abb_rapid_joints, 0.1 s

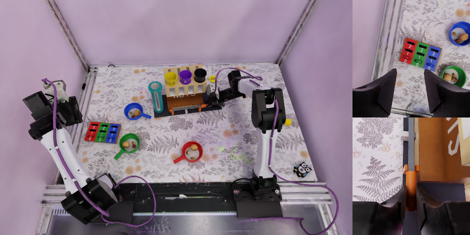R joints 7 129 92 -45 -59 -93, 431 -127 50, -2 86 -51, 97 14 18, 17. L joints 36 60 67 -51 19 18, 247 435 261, 75 14 -65, 19 -98 0, 46. Camera -180 15 967, 50 2 -86, 0 -100 -2
T_ROB_R: MoveAbsJ [6.7,129.1,92.1,-45.1,-59.3,-92.7], vmax, fine, tool0;
T_ROB_R: g_MoveTo 16.9;
T_ROB_L: MoveAbsJ [36.2,60.1,66.5,-50.5,18.9,17.9], vmax, fine, tool0;
T_ROB_L: g_MoveTo 45.8;

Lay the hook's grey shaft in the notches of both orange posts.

T_ROB_R: MoveAbsJ [6.5,130.0,92.9,-45.4,-59.3,-92.4], vmax, fine, tool0;
T_ROB_R: g_MoveTo 0.0;
T_ROB_L: g_MoveTo 46.1;
